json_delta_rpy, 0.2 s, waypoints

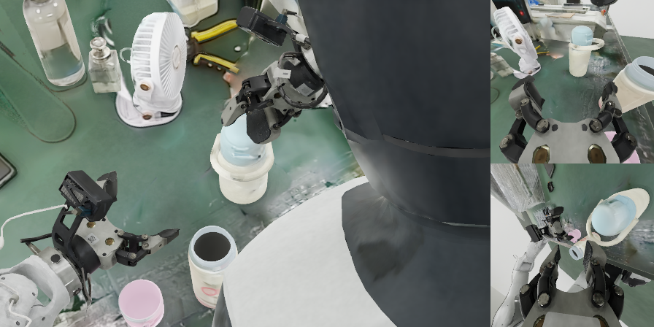R 402 -9 236, 12 70 -70, -12 -69 -71, 45. L 392 140 127, 41 -90 -13, -91 -42 3, 114. Camera -129 202 1080, 48 -20 -86, -38 -92 0

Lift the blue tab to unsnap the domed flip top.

{"right": {"position": {"x": 24.2, "y": -12.8, "z": 14.4}, "rotation": {"roll": 3.3, "pitch": -0.6, "yaw": -0.8}}, "left": {"position": {"x": 13.3, "y": -12.7, "z": -3.7}, "rotation": {"roll": -0.4, "pitch": -0.5, "yaw": -2.8}}}
